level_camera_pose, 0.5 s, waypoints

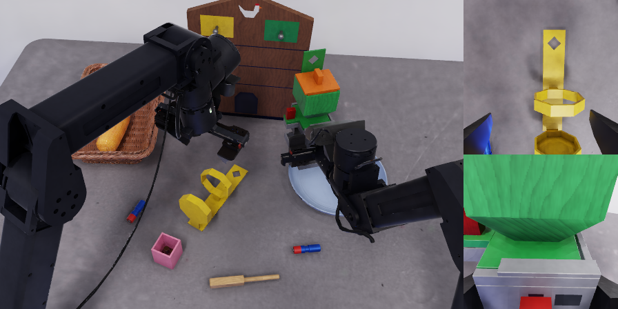R 156 629 592, -23 24 94, 97 0 24, 60. L -44 614 524, 9 99 12, 86 -2 -51, 83. Camera 743, 0 77 64, 100 0 0
R539657398477524594597500524060 L489653381509599512586498449083

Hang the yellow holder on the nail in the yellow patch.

R538657398474522594597500526018 L492654375506600506585499447084
